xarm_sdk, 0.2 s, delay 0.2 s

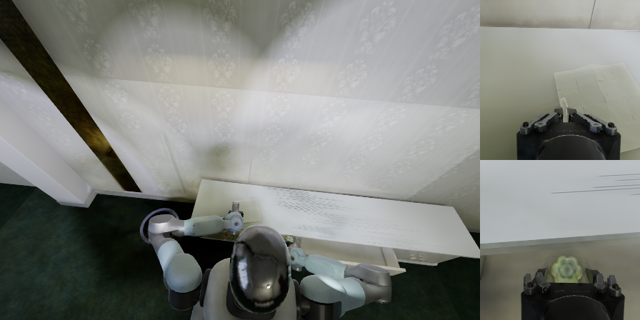R 391 -286 180, 57 -6 -82, -11 -99 0, 66. L 487 91 326, 57 1 -82, 2 -100 0, 9. Camera -76 48 1556, 63 4 -77, 10 -99 3
right.set_servo_cartesian([390.5, -285.6, 180.0, -179.9, -35.0, -6.3])
right.set_gripper_position(542)
left.set_servo_cartesian([486.7, 90.8, 326.2, -179.9, -34.8, 1.2])
left.set_gripper_position(72)

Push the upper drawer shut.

right.set_servo_cartesian([354.7, -282.3, 232.3, -179.9, -34.9, -6.3])
right.set_gripper_position(549)
left.set_servo_cartesian([480.7, 124.0, 381.7, -179.5, -36.7, 1.3])
left.set_gripper_position(0)
